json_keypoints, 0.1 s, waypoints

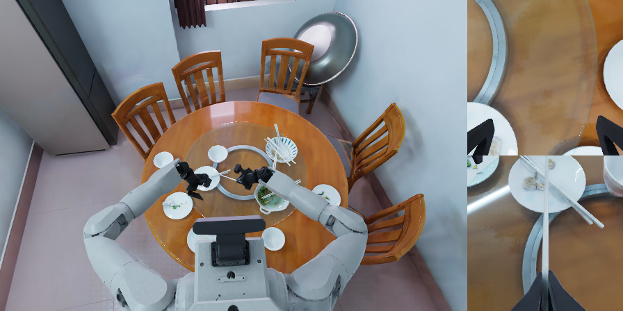R 617 -66 161, 28 61 -74, 90 -44 -2, 5. L 564 117 161, -22 -49 -84, -90 43 -1, 89. Camera -82 3 1459, 56 -3 -83, -6 -100 0
{"right": {"points": [583.1, -140.1, 249.4, 605.6, -60.9, 161.2, 628.3, -71.9, 160.7]}, "left": {"points": [590.7, 175.3, 262.4, 515.1, 139.9, 160.6, 613.0, 93.1, 161.9]}}

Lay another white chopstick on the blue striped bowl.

{"right": {"points": [613.9, -196.5, 258.7, 645.0, -120.8, 170.4, 662.3, -130.7, 170.2]}, "left": {"points": [528.0, 185.5, 254.5, 454.7, 158.8, 148.1, 552.4, 108.8, 149.9]}}
